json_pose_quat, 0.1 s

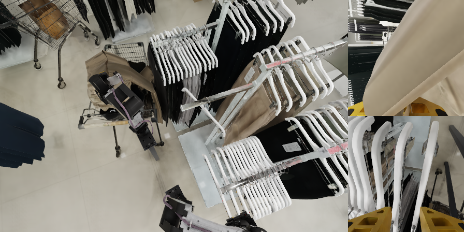R 185 -356 1259, 26 13 -96, -96 8 -25, 26. L -48 614 1170, 19 90 -39, 5 -41 -91, 8. Camera 11 -132 2122, 17 32 -93, 88 -48 0
{"right": {"position": [0.185, -0.356, 1.259], "rotation": [0.140, -0.679, 0.720, -0.042], "gripper": 0.026}, "left": {"position": [-0.048, 0.614, 1.170], "rotation": [0.543, -0.834, 0.031, -0.094], "gripper": 0.008}}

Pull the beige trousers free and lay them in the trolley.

{"right": {"position": [0.180, -0.357, 1.246], "rotation": [0.134, -0.661, 0.738, -0.025]}, "left": {"position": [-0.043, 0.607, 1.168], "rotation": [0.547, -0.827, 0.034, -0.124], "gripper": 0.000}}
